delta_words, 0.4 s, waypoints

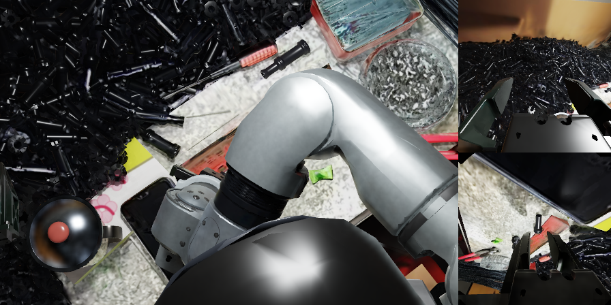R -13 680 80, 15 95 28, -89 0 45, 25. L -260 530 67, -19 31 93, 98 -4 21, 82. Camera 725, 0 98 18, 100 0 0

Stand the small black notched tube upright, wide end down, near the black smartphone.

R right 1 down 37 near 3 tipaway 0 close 1
